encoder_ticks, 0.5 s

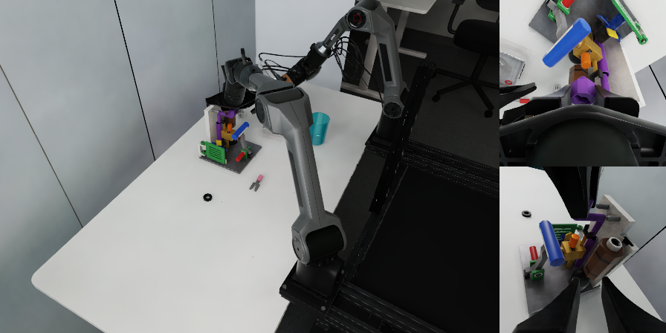R joints 1 115 -51 -72 -49 7, 420 -145 137, 53 71 -46, 84 -40 36, 23. L joints -36 128 -108 -4 46 9, 439 -49 176, 35 -33 -88, 70 71 2, 27. Camera -106 758 851, 37 -63 -69, -86 -51 0
2061,3359,1471,1228,1493,2133,23,1640,3508,815,2005,2574,2152,27

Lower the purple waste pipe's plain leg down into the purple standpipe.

2061,3359,1471,1228,1493,2133,23,1642,3506,819,1996,2564,2155,0
